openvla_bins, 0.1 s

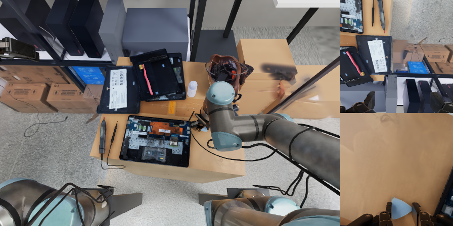R 150 67 784, 0 41 91, -97 24 -10, 36. L -372 -138 432, -2 -9 100, -100 1 -2, 88. Camera 759, 0 -40 -92

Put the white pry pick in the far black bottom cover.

128 126 124 128 128 128 67 128 128 128 128 128 128 255
